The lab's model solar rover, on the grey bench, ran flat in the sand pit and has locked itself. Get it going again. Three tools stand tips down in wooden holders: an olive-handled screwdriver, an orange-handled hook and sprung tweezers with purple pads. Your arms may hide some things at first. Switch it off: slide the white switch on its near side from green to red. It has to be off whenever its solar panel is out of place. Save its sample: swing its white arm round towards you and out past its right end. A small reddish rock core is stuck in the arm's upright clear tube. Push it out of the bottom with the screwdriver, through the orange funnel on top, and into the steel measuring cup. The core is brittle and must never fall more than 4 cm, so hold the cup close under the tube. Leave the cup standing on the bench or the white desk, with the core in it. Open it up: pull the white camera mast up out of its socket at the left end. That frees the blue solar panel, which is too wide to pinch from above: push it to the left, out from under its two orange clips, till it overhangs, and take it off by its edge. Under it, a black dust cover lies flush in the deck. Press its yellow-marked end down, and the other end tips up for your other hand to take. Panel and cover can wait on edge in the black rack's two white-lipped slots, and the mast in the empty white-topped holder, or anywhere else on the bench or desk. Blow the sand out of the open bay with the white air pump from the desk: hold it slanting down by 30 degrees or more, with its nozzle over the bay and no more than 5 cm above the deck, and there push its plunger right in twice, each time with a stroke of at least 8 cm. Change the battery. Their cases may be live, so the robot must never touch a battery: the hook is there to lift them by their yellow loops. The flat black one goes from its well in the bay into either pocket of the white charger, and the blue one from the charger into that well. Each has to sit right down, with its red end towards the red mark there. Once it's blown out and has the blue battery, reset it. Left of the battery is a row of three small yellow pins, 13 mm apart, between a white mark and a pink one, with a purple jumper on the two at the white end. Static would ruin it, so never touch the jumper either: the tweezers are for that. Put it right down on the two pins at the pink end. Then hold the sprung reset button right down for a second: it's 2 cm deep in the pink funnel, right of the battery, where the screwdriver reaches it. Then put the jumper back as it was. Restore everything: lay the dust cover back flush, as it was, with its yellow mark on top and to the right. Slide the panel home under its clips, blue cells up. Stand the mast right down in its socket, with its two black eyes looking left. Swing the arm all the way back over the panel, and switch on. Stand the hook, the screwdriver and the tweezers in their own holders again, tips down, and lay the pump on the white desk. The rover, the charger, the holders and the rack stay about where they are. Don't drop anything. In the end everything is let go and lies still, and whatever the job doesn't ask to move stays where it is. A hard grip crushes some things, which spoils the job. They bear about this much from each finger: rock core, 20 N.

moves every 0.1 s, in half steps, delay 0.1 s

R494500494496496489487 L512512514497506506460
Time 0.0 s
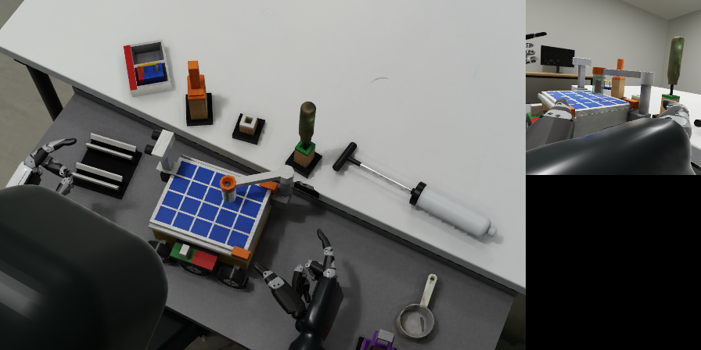C564 R512784360448475582585492552091e502777249 L435755378589455505485480597087e375774294

R491502489492492477487 L526524527492512511460
R482502480486484462500 L542540547493522520469
R476506474481480449500e562490459 L555550561494530526485
R469502474480478440500e566488463 L561556573494536531495e506494634
R463500475482476435500 L563556580493538533500e517484646
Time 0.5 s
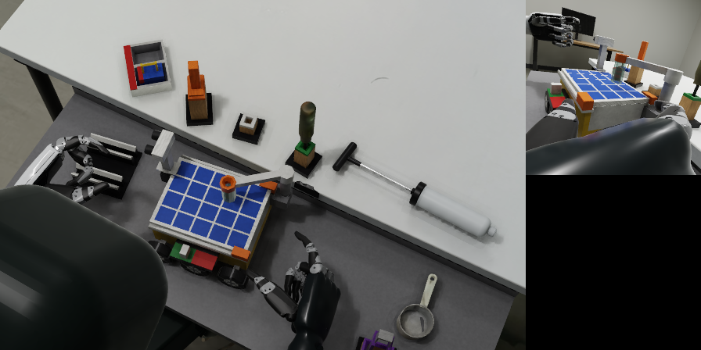C564 R504785356433511573568469567082e509776245 L446768390595474486511486599043e375772313

R456498479486478434500 L555548575491536530500
R451500482489478435500 L550540566489534529500
R447502486490478437500 L536528549489524522500
R446500489493476438500 L526514534493516516500
R444500494494474437500 L515506515496510509500
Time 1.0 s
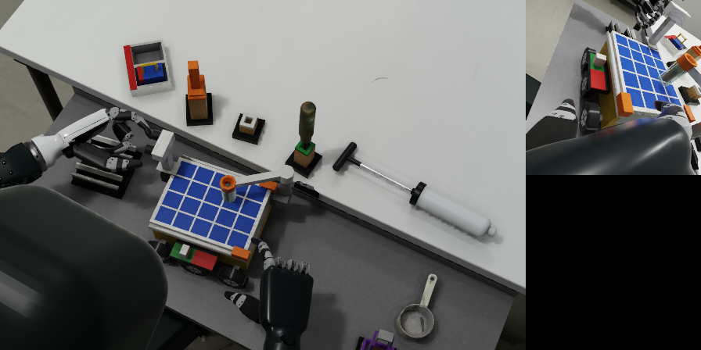C564 R491787352438553558531449580082e516775244 L455776402594490468532498595043e378768335

R443502497494472437500 L505502504
R442504503495470438500
R443508509495470438500 L500504496e509506495
R449514515494476444500e491502562 L500504496e508506493
R447516520496478447500e477502566
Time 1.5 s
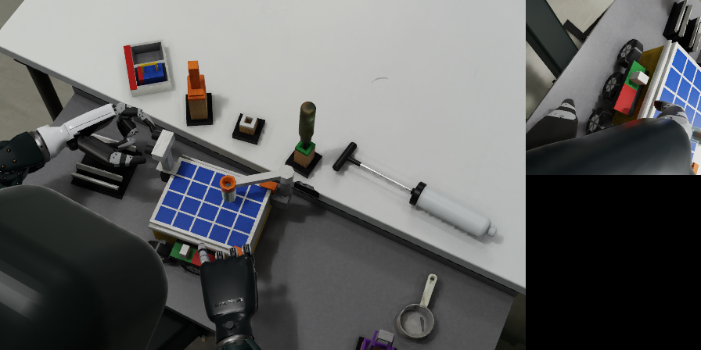C564 R478791352466585540481452586082e519774254 L455776403594492466534499594043e380767339

R457512517497486463500 L503502496
R468508513497492474500
R486502508499496487500
R494498506
R505500504
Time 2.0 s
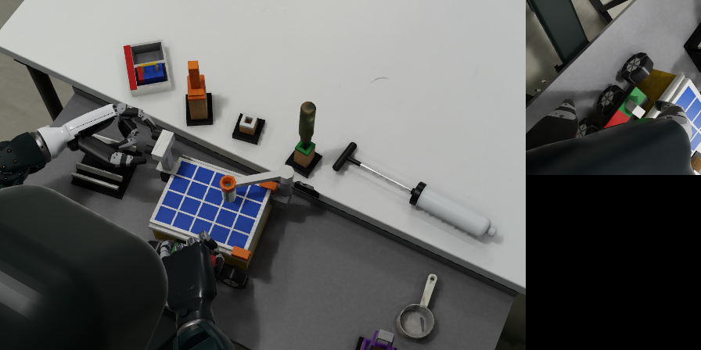C564 R470793354480591537466458584082e515774262 L456776402593491466535499594043e380767338

R506500503
R505500502
R505500502
R505500502
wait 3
R502514499 L510504492
R503528496 L519508485
R508534493 L525504484
R513534490 L527502487
R522520490 L526498490
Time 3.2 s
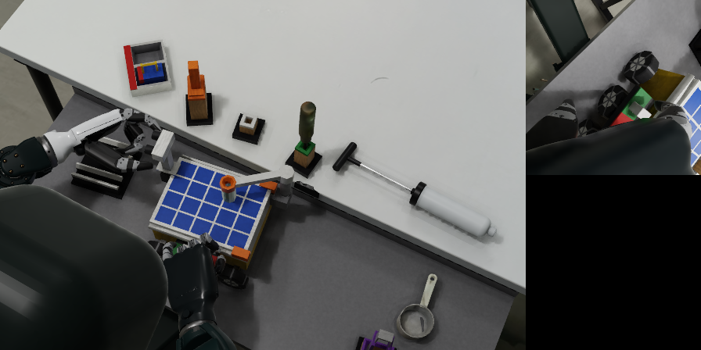C564 R472798354482591538465458584082e517774261 L460778400593492465535500594043e382769337

R527506487 L526494493
R520502491 L519494496
R522504490 L509496500
R520502491
R522504490 L499496503
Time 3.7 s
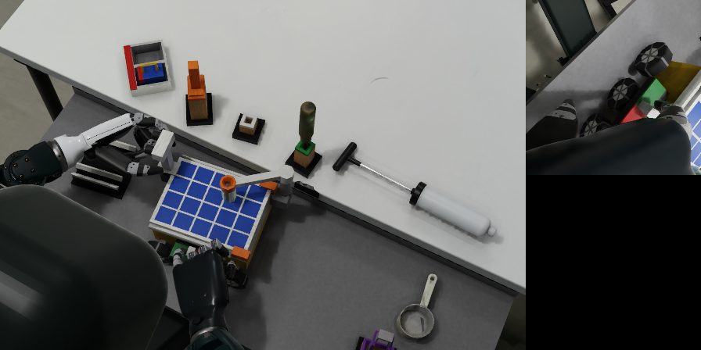C564 R477799352482591538465458584082e520774259 L463778398593492465535500594043e384769336

R518504492 L499496503
R518504492
R518504492
R518502492
R513502495
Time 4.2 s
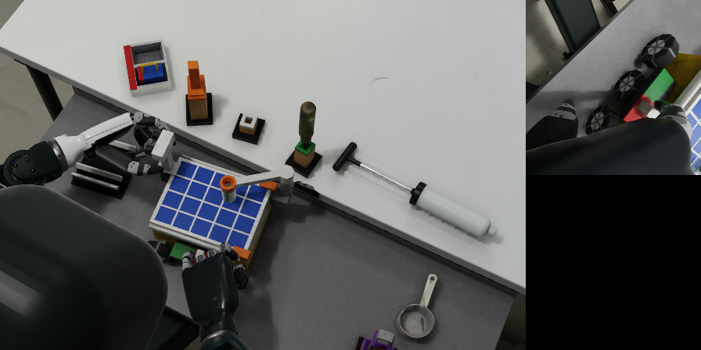C564 R479799351482591538464458584082e522773258 L463777399594492466534500594043e384769336

R509504495
R508504498
R508504498
R507504496
R507502496
R505502497
R508504498
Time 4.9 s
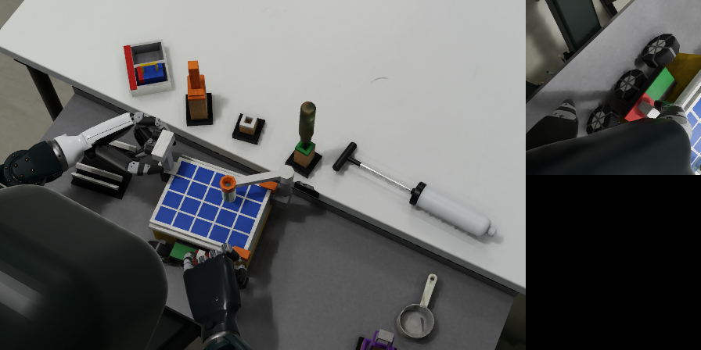C564 R479798351481591538464458583082e522773257 L463777399594492466534500594043e384769336

R497486499 L500502500500498500460
R487466501 L499502498500498500460
R494448510501498502500 L499502498500500500491
R502436520505492502500 L498502501500500500491
R524420551506484499500 L498502501500500500491
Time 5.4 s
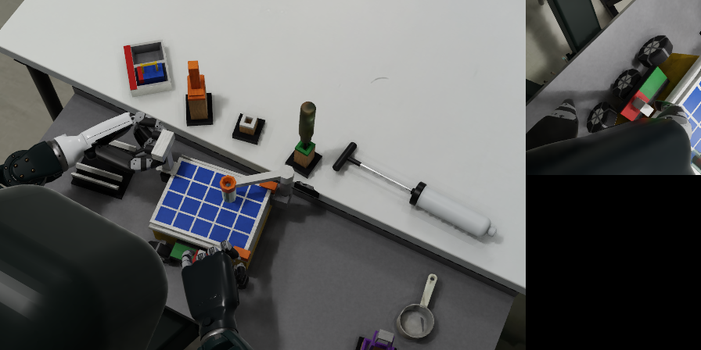C564 R479791351480591536464459584082e525770263 L463777399594492466534500594013e384769336

R541410578503478496500
R566398605497486490500
R573396615491492489500
R575416614474506490500 L500478500
R579438609456520488500e524380654 L498454501
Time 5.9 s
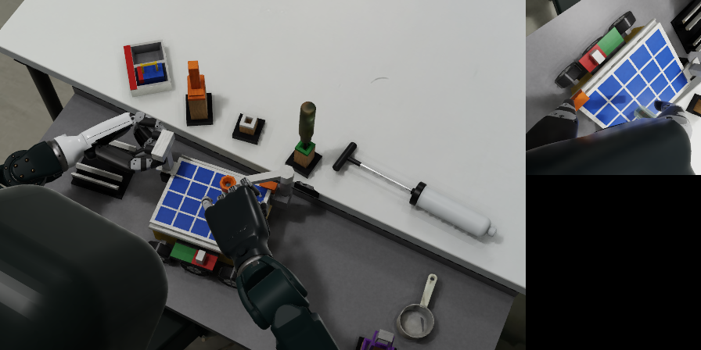C564 R493775370479596520456473585082e537757285 L463777399594492466534501594013e383769336

R555460582459522488500e506398622 L497440499
R534472557471520489500 L496434497505502502491
R506506524484508495500 L478468485515508519491
R494528510 L462498473526516534491
R495536491 L445544459526518552491
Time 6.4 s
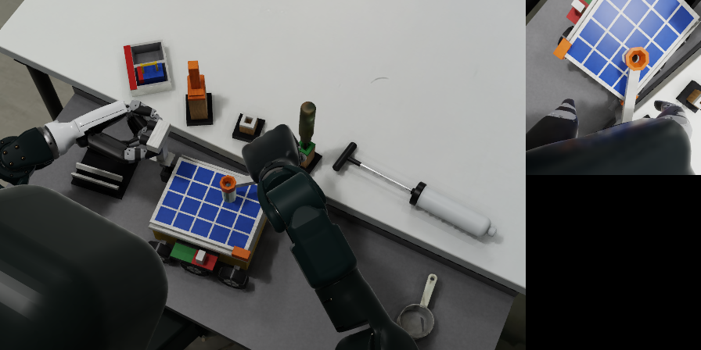C564 R503773382486599499468497595082e539743303 L458768396591511461540495592013e375764338

R498532480e511508483 L437578448527518565491
R499518466e520508475 L438592446529516569491
R507506455500502500500 L444590449530516566491
R514502442500506500500 L452580456533518564491
R524506432497508499500 L457570464536520560491
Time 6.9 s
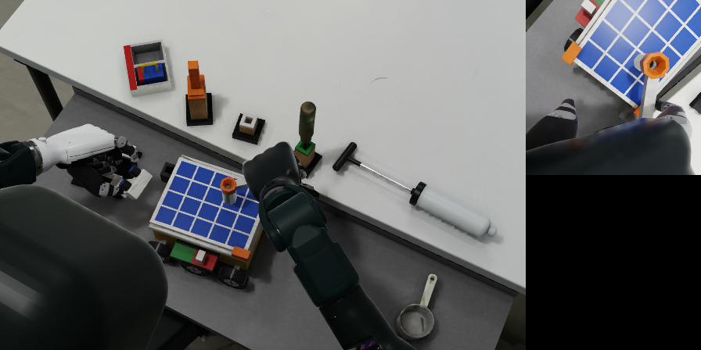C564 R504776372486599500469496595082e544745296 L444790386561571464554496584013e364758338

R541508434497508499500e547502444 L463556475539520558491e500502496
R555508442497508499500e553492443 L468550479539518558491e514516492
R574506464499508498500 L476542481536512553491
R581508480499510498500 L474542482536508553491
R580504504499510498500 L479534487529500543491e537540472
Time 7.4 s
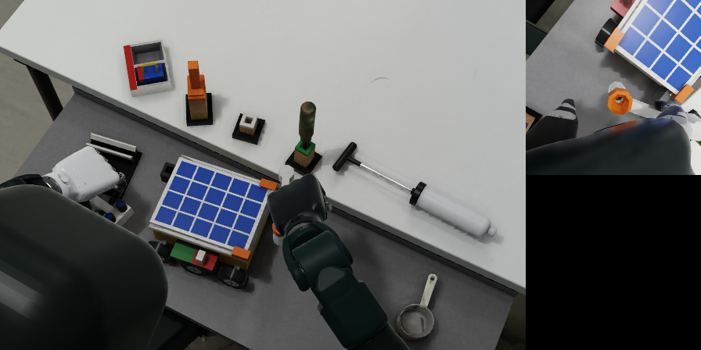C564 R516776363486599501474496596082e552744288 L433802385514599491563498578013e364760336

R577502523497510499500 L488530486520496532491e546550459
R556500531497510499500 L501530486509496516491
R538496531501508497500 L502534487
R515496519 L500532496e518526462
R505498509 L497530499e522530453
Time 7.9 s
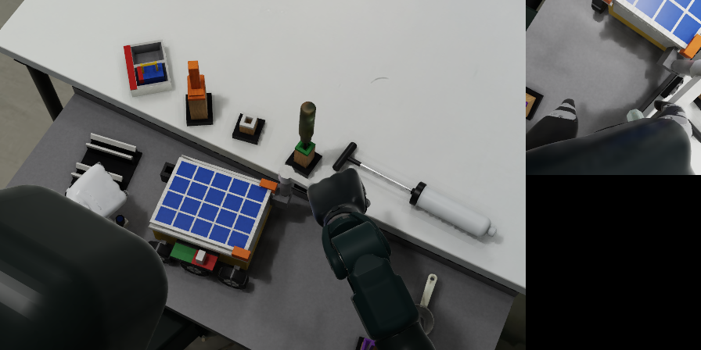C564 R527777368486599499480498598082e555741286 L431808384498600501563500578013e370766331

R501498506 L502522495
R500498504 L500510496
R500498504
R498498505
R500498504
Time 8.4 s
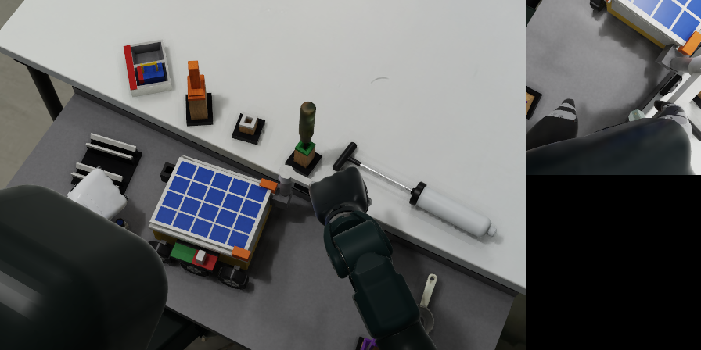C564 R528777368486599500480497598082e555741286 L432811383499600500562500579013e373769326

R500498504
R499498503
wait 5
R495482491 L500500500500500500532
R490466483 L499502498500500500532
R500458479503504505500 L499502498500500500519e511512483
R513462479503510510500 L499502498500500500505e513514479
R548482467507528521500 L501480497
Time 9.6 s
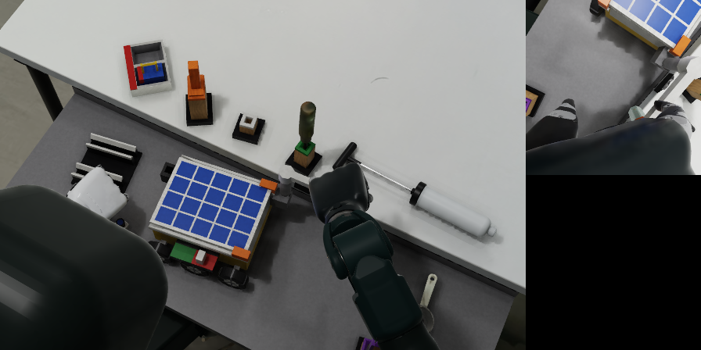C564 R529767366482598506486491599082e557742281 L432811383499600500562500579034e373770326

R571500456511542533500 L500456500
R596540437505554538500 L509440509498504497500
R608570426499560539500 L520436516497508490500
R602590420495558540500 L545424532489516476500e506478561
R594602418495556540500e459564406 L571414541480524463500
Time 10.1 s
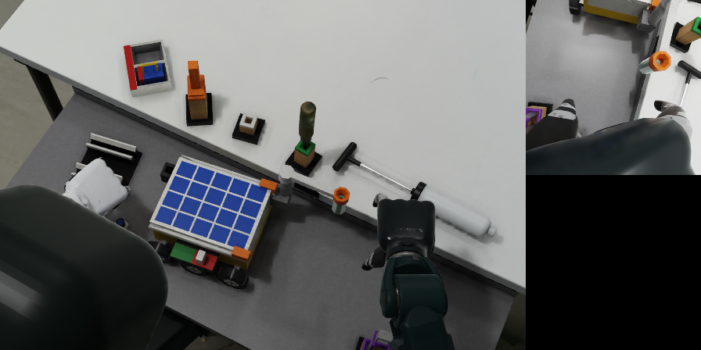C564 R549773356462589525530486594082e557748264 L438800382509599490567501574034e375767332

R586606416496556539500e444568412 L586402555477524455500
R575608412501554538500 L595400559473522451500
R554610413502546533500 L604414554466514448500
R543608412502542529500 L611428551462508448500e564472570
R515588428502530524500e436544451 L616442540458502445500e574484550
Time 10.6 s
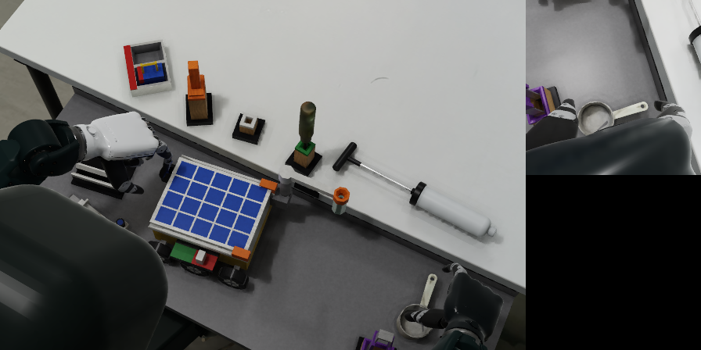C564 R571797337456575549571496570082e546760246 L465779392549573453576490564034e387761350

R500568443501520518500e441536469 L618450535458498445500
R490542469500510512500 L620456531459490443500
R490520487 L622456530458484441500
R493506495 L621458536455478445500
R494502497 L622458542453472448500
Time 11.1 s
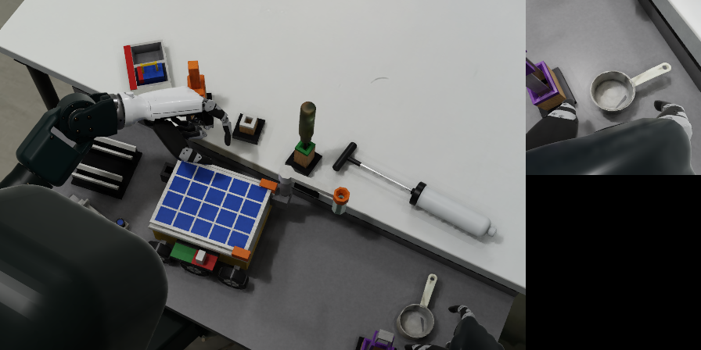C564 R571803332455572552576501565082e539765242 L493770401580521444559485579034e408759356

R495502498e484510504 L616458552457474464500
R495504498e482512508 L610458558462480480500e602454530
R491504500 L583456550480492497500e574440543
R495504498 L558460539496502509500
L532470521
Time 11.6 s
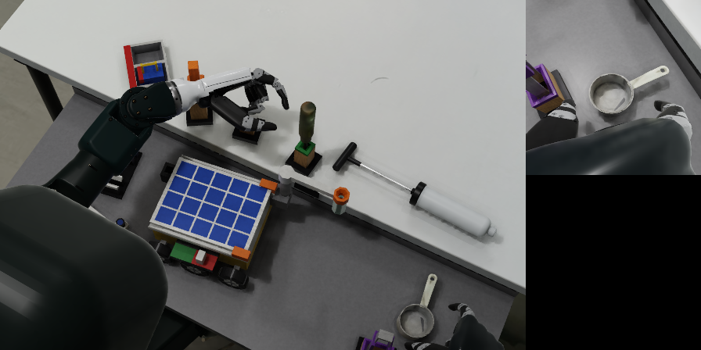C564 R570803332455572553576500565082e538766242 L512762413588503452548500588034e425753360

L515484506
L503496496
L502502495
L502500495
L502500495
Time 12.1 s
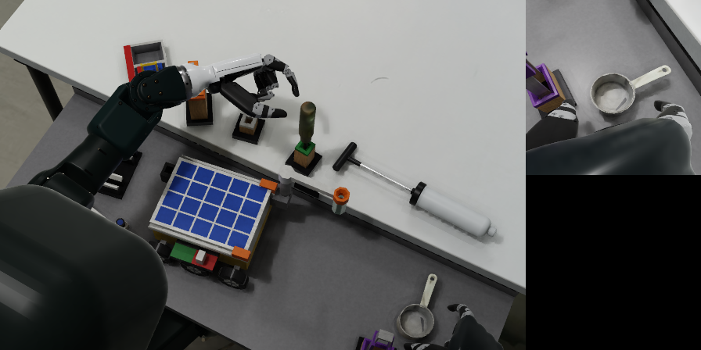C564 R570803332454572552576500565082e538766242 L513761413587504451549500587034e428749362

L500500496
hold
hold
hold
hold
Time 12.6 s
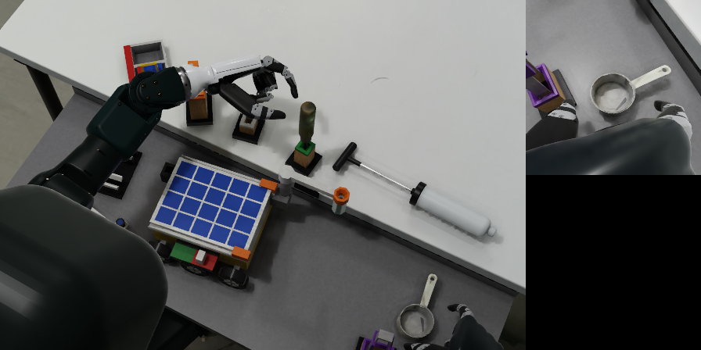C564 R570803332454572552576500565082e537766243 L513762413587504451549500587034e428750362

R494508506 L513500490502500499514
R487514510 L525500484502500499514
R489510509 L522498486500500500508
R490512510 L519498489
R493512513 L518498492
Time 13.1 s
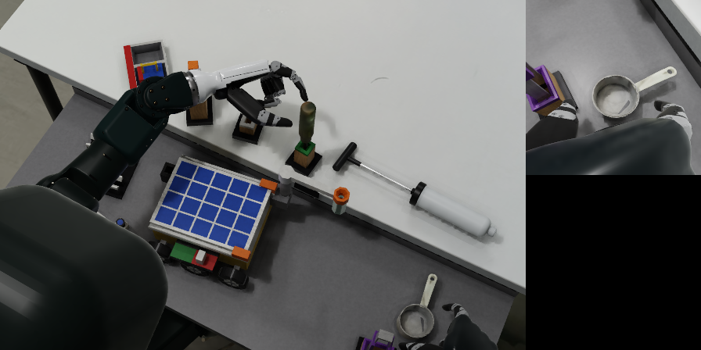C564 R568805333454572552576501565082e536767244 L517762410587504451550500587044e430751361

R489512513e479512516 L518498492
R492506511e481512515 L513498495
R491504512 L511498496
R494506510 L513498495
R494508510 L515498494
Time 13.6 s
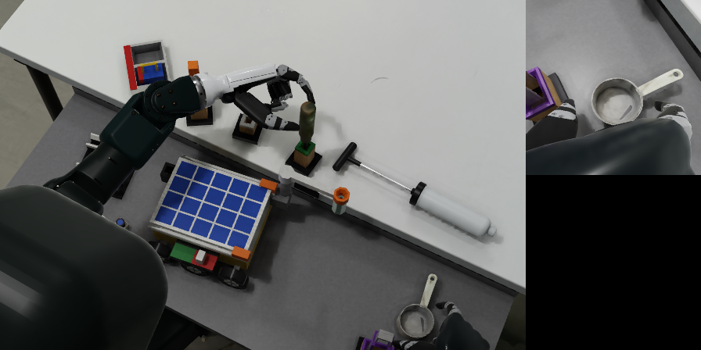C564 R566809335454572552576501565082e533769246 L520762408587504450550500587044e432751360

R493508513 L516498496
R497504511 L512498498
R498500508 L507498501
R500498504 L504498503
R502496503 L502498503
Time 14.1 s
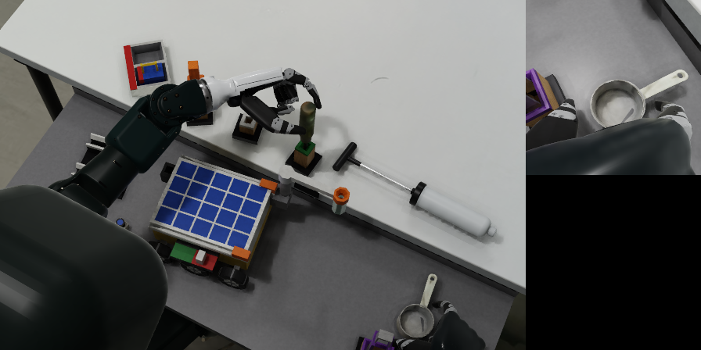C564 R565810336454572552576501565082e532769247 L522762407587504450550500587044e433751359

R502496503 L502498503
L502498503
hold
hold
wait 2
R500500500500500500460 L500498500500500500460
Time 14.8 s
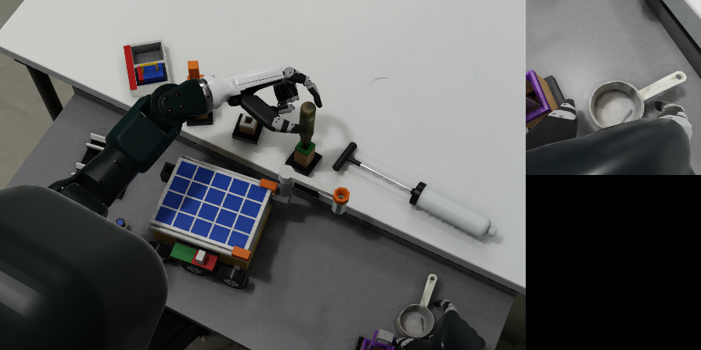C564 R565809336454572552576501565069e532769247 L522761407587504451549500587034e433751359

R500500500500500500460 L500498500500500500460
R500500500500500500460 L500500500500500500479
R499502498500500500460 L500500500500500500482
R500502500500500500460 L500500500500500500482
R500502500500500500460 L500500500500500500482
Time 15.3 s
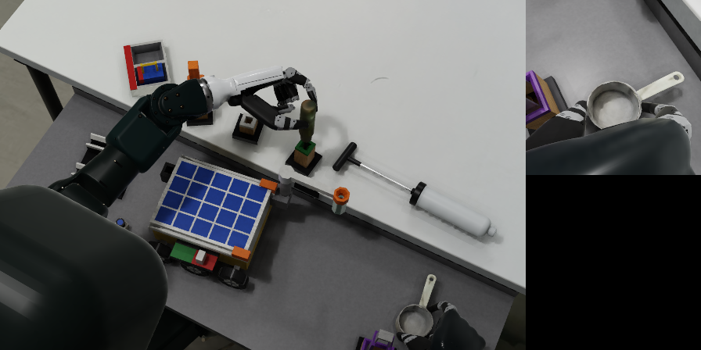C564 R565809336454572552576501565055e533769247 L522761408587504451549500587023e433751359

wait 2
R497478506500492500490 L498478501
R493458513500486500490 L495458503
R478448531500464500490 L497440502
R465444545502444499490 L498432501
R457442574503442496490 L499430503
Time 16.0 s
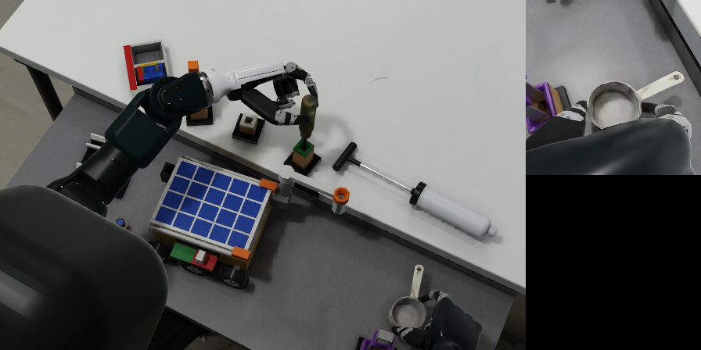C564 R558801342441572537554501584055e539765255 L522753407587505451549501587023e433749360

R452438598503446496490 L499432503
R446440624502466499490 L506440485501510497490
R447444639503486498490 L515444469503522496490
R445462627502500499490 L534444433503536498490
R447478605503508501490 L547440407504544500490
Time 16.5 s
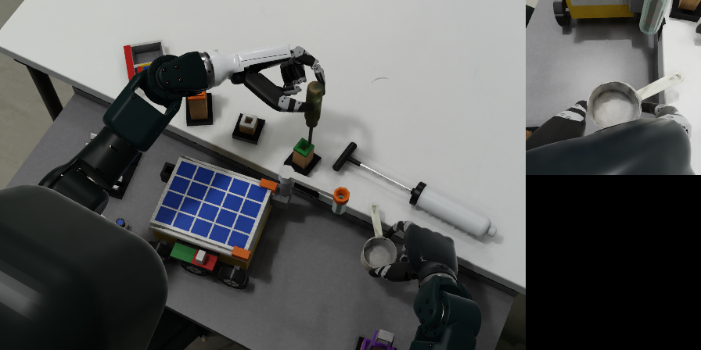C564 R547792369437573526538501592055e543759274 L525741399578505438562501578023e436746362

R443488571501508502490 L550446397505534497490
R438492544 L552454393507522496490
R441494530e477506520 L535482412503510498490
R446498523 L522506433500500500490
R469496515 L507516467
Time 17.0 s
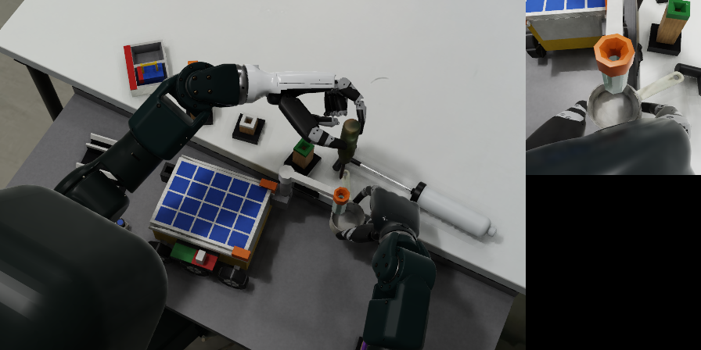C564 R536792377437573527541502591055e537759284 L535734379570507429572498570023e442744360

R486496508 L500508488e506514483
R499496503 Le507506492
R502496503 L500494496
L500496496
L498498497
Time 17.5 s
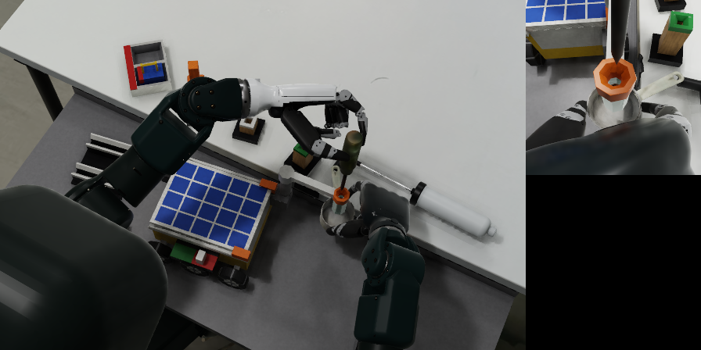C564 R534791378436572527541502591055e536759285 L535736379571507430570499571023e442747357

hold
hold
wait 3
L501506497
L503512496501500502490
L503510496
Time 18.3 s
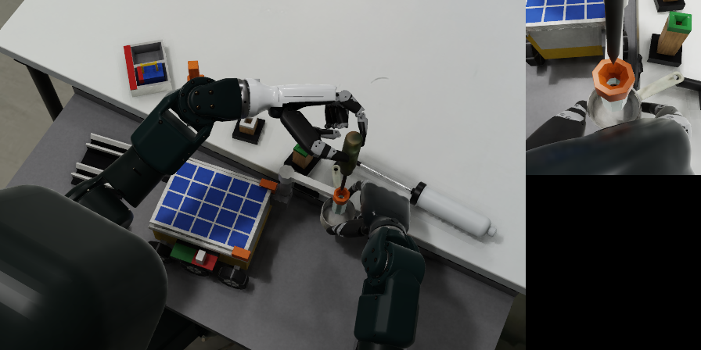C564 R534791378436572527541502591055e536759285 L535736378570506429571499570023e442748357

L502506499
L500514500
L500524500e509512483
L501536502e509516479
L503538498
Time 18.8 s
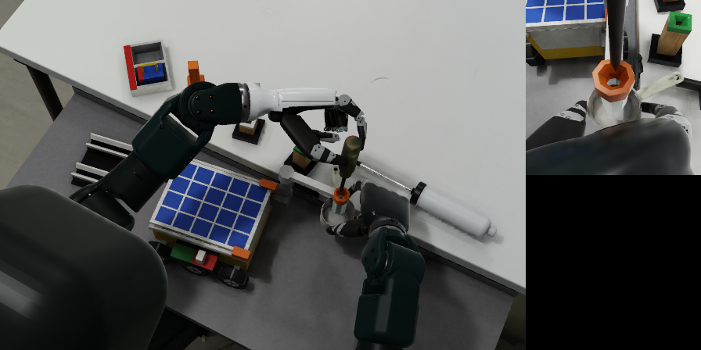C564 R534791378436572527541502591055e536759285 L535740378570508429571498570023e443750355

L502540499
L501538502
L499524503
L501522502
L501524502
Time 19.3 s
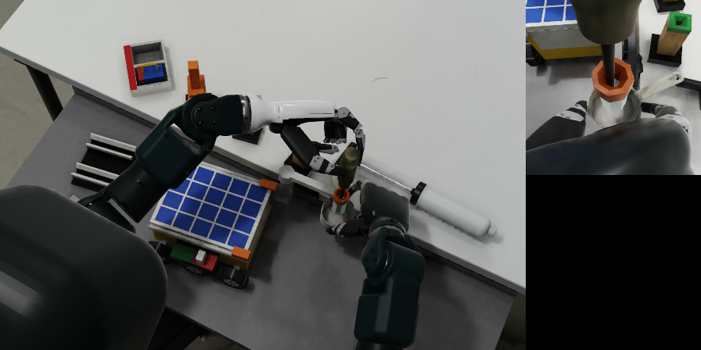C564 R534791378436572527541502591055e536759285 L535746377570507429572498570023e443752353

L501526502
L499518503
L501516502
L502518503
L502520503
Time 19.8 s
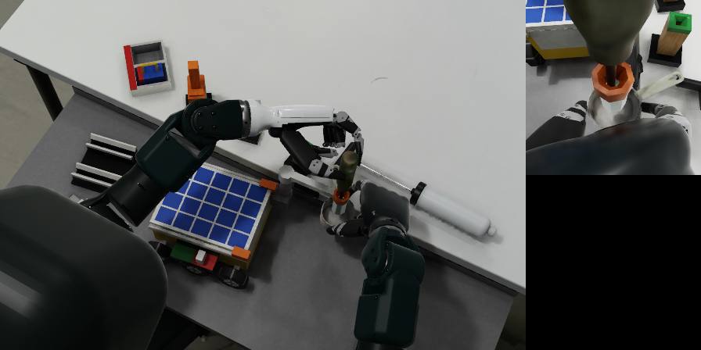C564 R534791378436572527541502591055e536759285 L535750378570507429572498570023e442753352

L501520502
L501514502
L501508502
L501504502
hold
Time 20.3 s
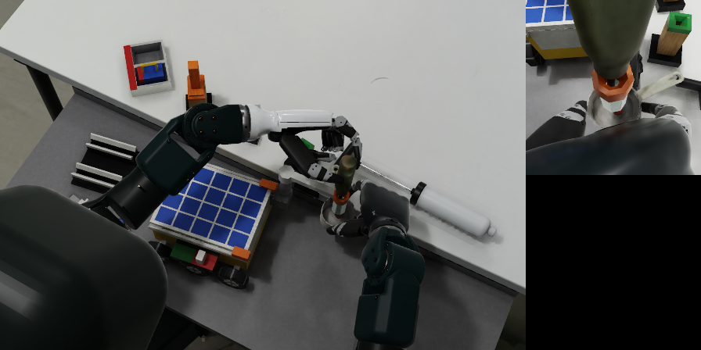C564 R534791378436572527541502591055e536759285 L535752378570507429571499570023e442753351

hold
R519504489 L501478502
R538506479 L503454501
R552506474 L502438499
R560506471 L502434499
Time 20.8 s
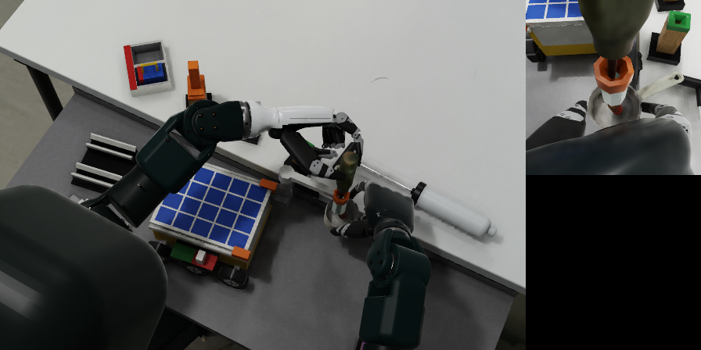C564 R538791376437572527540501592055e538758282 L535747377571507429571500571023e443752353

R544506455500490500490 L500436500
R529506438502480499490 L499436503
R527520416499480498490 L485442527503508498490
R526530403496484497490 L471450551503516498490e499440551
R530544406496496497490 L454496594502498499490e480460546
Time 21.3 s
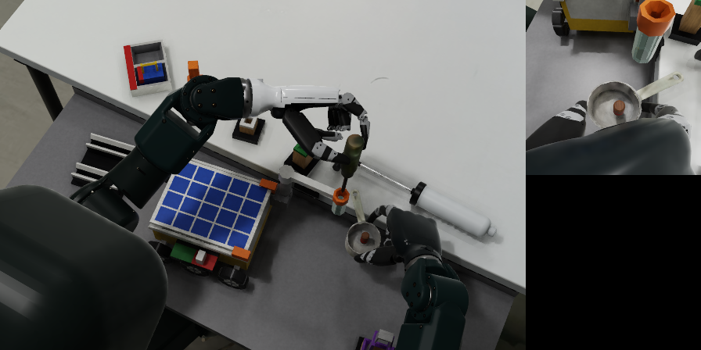C564 R545794362434572520527499596055e545758272 L533734380566508425575498566023e443747357

R533554411497508499490e518506412 L449532618500480500490
R533562427498514501490e513504424 L449554613497458502490
R535566435495514498490 L453554604497444502490
R521552459496510500490 L466550562497460499490
R508536477 L481550527497480499490
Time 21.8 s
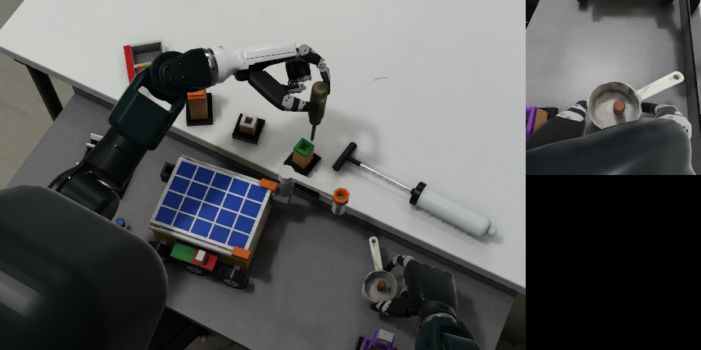C564 R552806347436573525536500593055e547760258 L523743405585508449552497586023e437747360

R502524492 L494532506498492501490
R500518500e513490502 L499510498
R497512502e514490501
R501504497
R507500496
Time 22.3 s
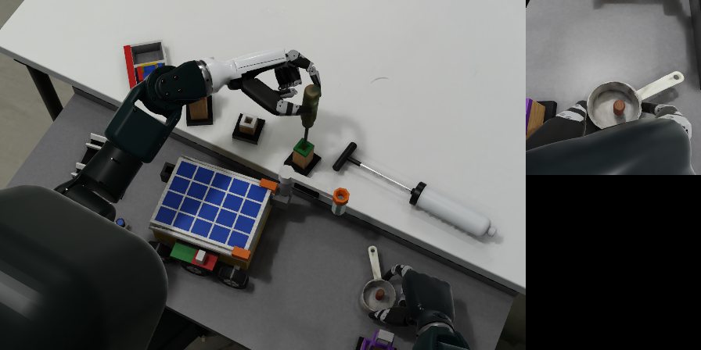C564 R552809347436573525536499593055e548759257 L522747406587508451549498587023e436750358

R503500496
R503500498
R503502496
hold
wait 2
R500500500500500500528 L497506502
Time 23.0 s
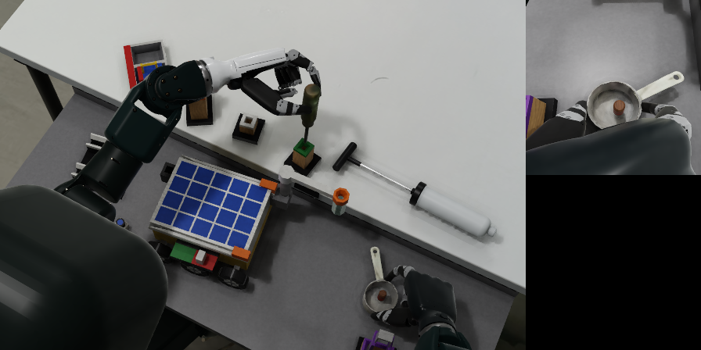C564 R552809347436573525536500593055e548759257 L522747406587507451549498587023e436751358

R500500500500500500528 L497512502499500498490
R500500500500500500518 L497518502
R500500500500500500505 L497524502
R510484497e523482492 L498526501
R518468492e533472486 L500526500
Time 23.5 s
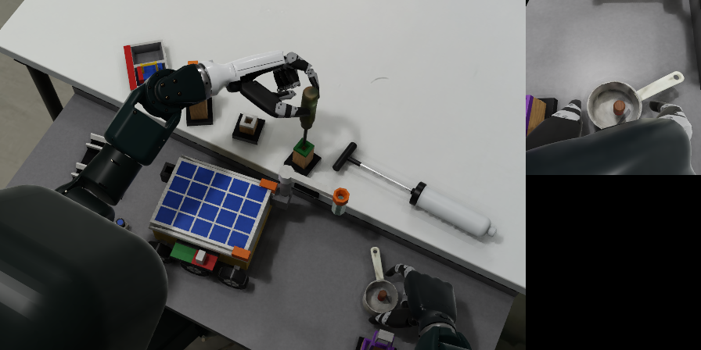C564 R552809346435572525536501593073e550757256 L522751406587507452549498587023e435752357

R531458490 L500536500
R527452492500498496500 L498548501
R482460508501490493500 L497554499
R445466524502484487500 L498552497
R403464536505478484500 L501530497
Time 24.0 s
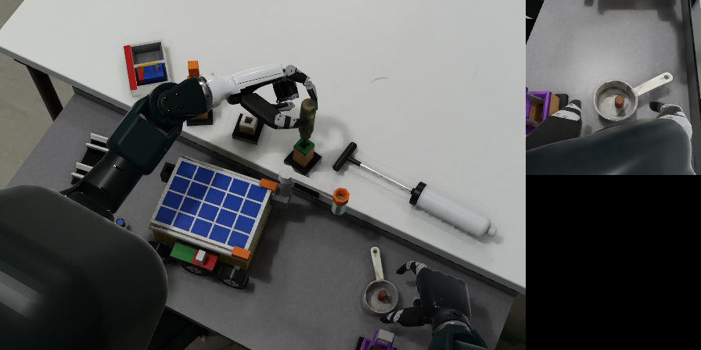C564 R550799347439577521531498595073e553755256 L521761407588507452548498588023e435753356

R381462541506474483500 L501512497
R371458544511472483500 L501504497
R371454544515472482500 L501504497
R371454544516474484500 L501504497
R371454544516476484500 L501504497
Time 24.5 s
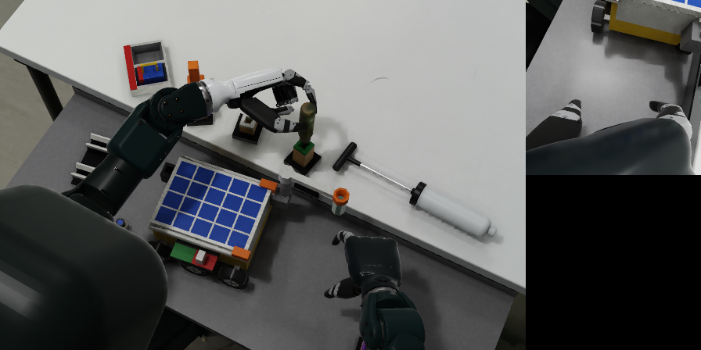C564 R522790357449585517509486599073e547758265 L522761406587506452548497588023e435753356

R382462552510482494500 L499504498
R391468556506488503500
R428480552501500511500
R453488542495506516500
R477496524494504510500
